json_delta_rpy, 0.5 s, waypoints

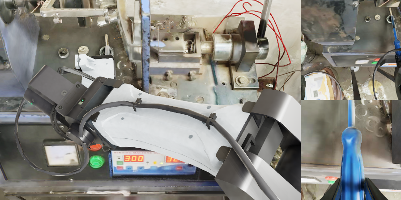R 290 89 386, 52 -2 -85, 8 -99 7, 24. L 276 277 629, 46 1 -89, 2 -100 0, 98. Camera 3 17 1019, 43 -2 -90, 0 -100 2

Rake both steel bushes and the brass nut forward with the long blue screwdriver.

{"right": {"position": {"x": -38.5, "y": -5.6, "z": -0.2}, "rotation": {"roll": 1.9, "pitch": 1.2, "yaw": 0.0}, "grip": 0.00}}
